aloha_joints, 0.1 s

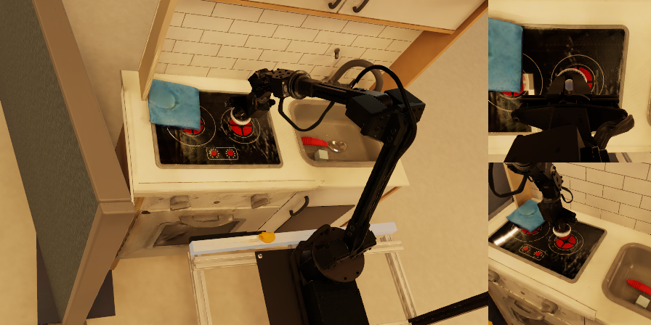R joints 15 21 22 -5 32 -162, 347 81 122, 23 -1 -97, 2 -100 2, 13. Camera -213 495 916, 44 -40 -80, -17 -92 36
[0.268, 0.366, 0.384, -0.088, 0.555, -2.822, 0.22]

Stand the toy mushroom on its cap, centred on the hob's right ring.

[0.238, 0.372, 0.434, -0.080, 0.486, -2.841, 0.00]
